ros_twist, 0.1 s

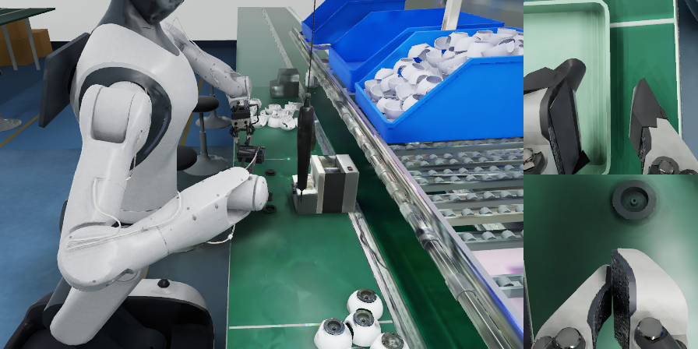R 290 -93 110, 18 83 -53, 98 -22 0, 0. L 252 404 35, 7 -65 -76, -99 5 -13, 21. Camera 252 -1045 680, 4 88 -47, 100 -5 0

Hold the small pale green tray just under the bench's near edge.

right_twist: {linear: {x: 0.000, y: 0.000, z: 0.000}, angular: {x: 0.00, y: 0.00, z: 0.00}}
right_gripper: {position: 0.000}
left_twist: {linear: {x: 0.002, y: -0.003, z: -0.023}, angular: {x: 0.00, y: 0.00, z: 0.00}}
left_gripper: {position: 0.021}
